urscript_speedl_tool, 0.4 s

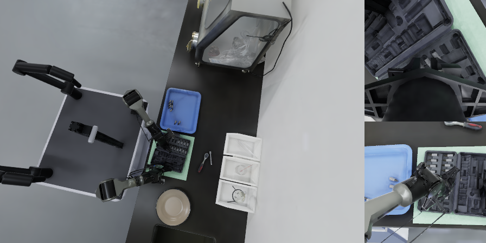R -127 1307 40, 10 94 34, 99 -5 -15, 0. L -97 1299 162, 19 96 -20, -59 28 76, 17. Camera 1337, 1 97 26, 100 -1 0

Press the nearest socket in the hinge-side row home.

speedl(in_tool([0.000, 0.001, 0.000, 0.00, 0.00, 0.00]), a=5) # right
rq_move(255) # right
speedl(in_tool([-0.009, -0.005, -0.066, 0.05, -0.01, 0.03]), a=5) # left
rq_move(255) # left
